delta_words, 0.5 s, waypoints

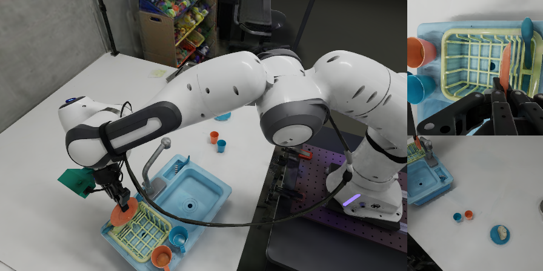R -241 701 310, 21 90 -37, -75 39 53, 5. Camera 884, 0 76 65, 100 0 0

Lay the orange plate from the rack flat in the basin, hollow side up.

R right 12 up 30 tipaway 1 tipleft 2 close 5
